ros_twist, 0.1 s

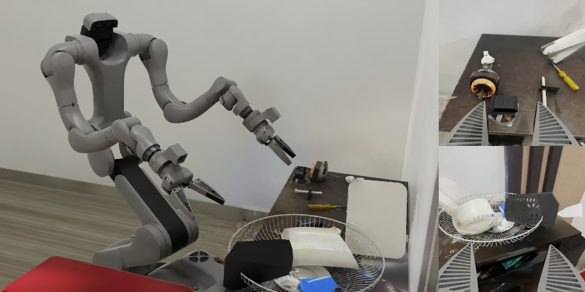R 516 -224 152, 90 0 -43, 1 -100 1, 119. L 403 374 108, 68 28 -68, 40 -91 3, 81. Base. Camera 1410 -1157 820, -63 70 -34, 74 67 0

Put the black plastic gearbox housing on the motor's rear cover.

right_twist: {linear: {x: 0.000, y: 0.000, z: 0.000}, angular: {x: 0.00, y: 0.00, z: 0.00}}
right_gripper: {position: 0.119}
left_twist: {linear: {x: -0.050, y: 0.030, z: 0.020}, angular: {x: 0.04, y: 0.17, z: -0.02}}
left_gripper: {position: 0.082}
cmd_vel: {linear: {x: 0.000, y: 0.000}, angular: {z: 0.00}}
